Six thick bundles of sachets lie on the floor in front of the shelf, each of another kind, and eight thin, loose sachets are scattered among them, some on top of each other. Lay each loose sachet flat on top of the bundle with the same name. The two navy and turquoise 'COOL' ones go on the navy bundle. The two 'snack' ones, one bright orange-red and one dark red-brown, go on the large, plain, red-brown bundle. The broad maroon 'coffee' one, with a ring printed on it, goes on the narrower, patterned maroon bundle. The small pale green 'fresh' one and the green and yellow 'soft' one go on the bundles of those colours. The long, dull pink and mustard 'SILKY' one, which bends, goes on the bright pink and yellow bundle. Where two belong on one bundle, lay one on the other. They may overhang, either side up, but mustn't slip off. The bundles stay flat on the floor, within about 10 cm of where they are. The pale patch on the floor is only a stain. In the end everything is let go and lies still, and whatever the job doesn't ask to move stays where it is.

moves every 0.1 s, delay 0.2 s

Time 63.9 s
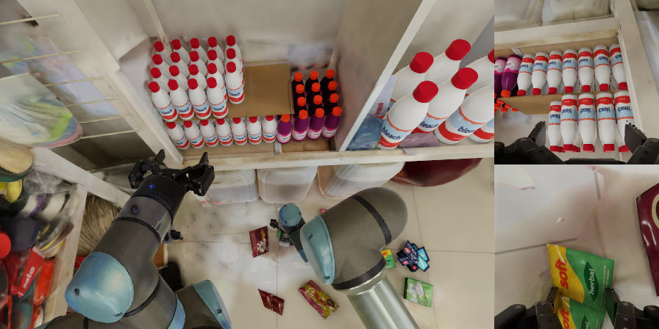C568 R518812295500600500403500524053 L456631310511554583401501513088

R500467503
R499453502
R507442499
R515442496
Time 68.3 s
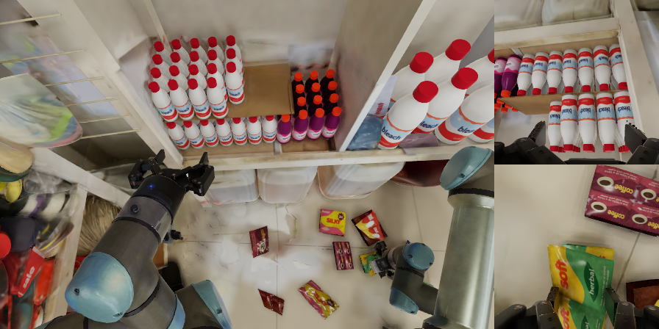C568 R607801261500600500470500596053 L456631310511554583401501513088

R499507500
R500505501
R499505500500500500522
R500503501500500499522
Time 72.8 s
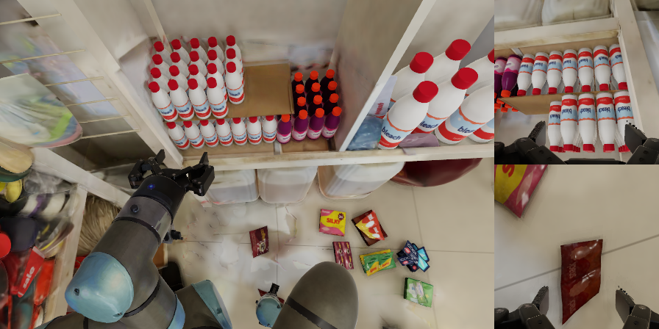C568 R498804225500600500463500407075 L456631310511554583401501513088

R505513498
R505512499
R503511500
R502510500
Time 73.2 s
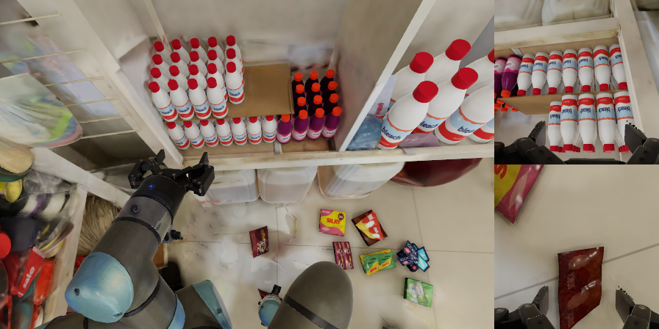C568 R499808224500600500463500407075 L456631310511554583401501513088

R501508501
R502507500
R502505500
R502504500
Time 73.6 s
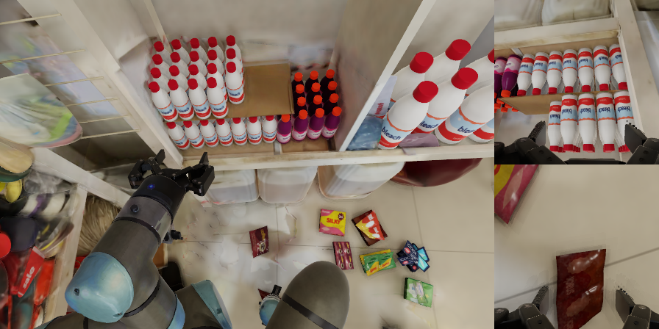C568 R500810224500600500463500407075 L456631310511554583401501513088

R501503501
R501503501
R501503501500500500462
R502502500500500500462
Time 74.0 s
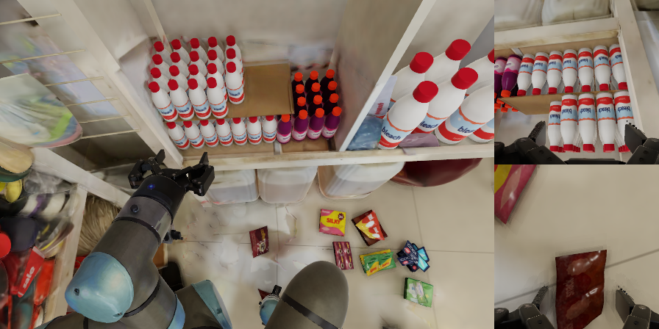C568 R500811224500600500463500407075 L456631310511554583401501513088

R502502500500500500464
R502501500500501500480
R502501500500501499489
R502500500500500499491
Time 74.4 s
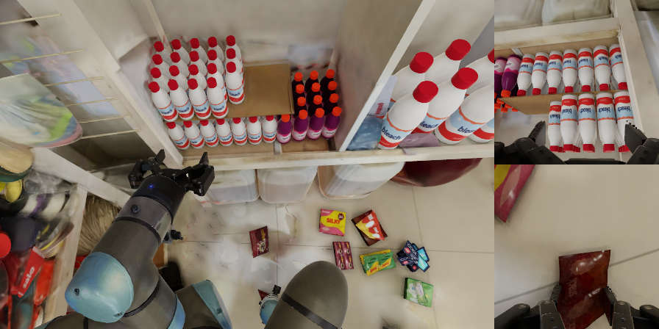C568 R500812224500600500463500407046 L456631310511554583401501513088

R502493500500500499492
R501487500500500500492
R506470505
R511459509
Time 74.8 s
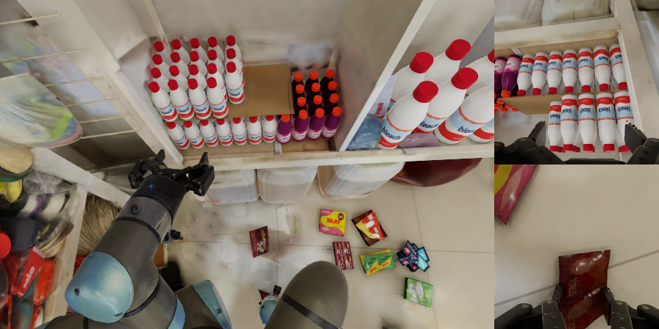C568 R500810224500600500462500407044 L456631310511554583401501513088

R510468509
R504486505
hold
hold
